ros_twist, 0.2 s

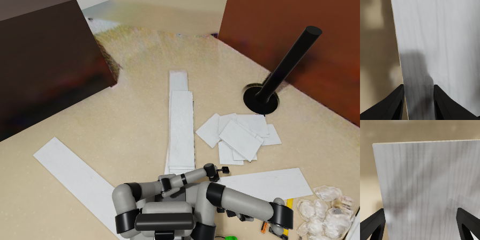R 55 -366 159, 14 20 -97, 98 9 16, 71. L 213 -317 151, -32 -35 -88, -94 -3 35, 29. Camera 34 -36 1331, 49 -3 -87, -2 -100 2

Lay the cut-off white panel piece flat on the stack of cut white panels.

right_twist: {linear: {x: -0.015, y: 0.011, z: 0.123}, angular: {x: 0.20, y: 0.00, z: 0.05}}
right_gripper: {position: 0.069}
left_twist: {linear: {x: -0.016, y: 0.019, z: 0.129}, angular: {x: 0.15, y: 0.03, z: 0.04}}
left_gripper: {position: 0.028}
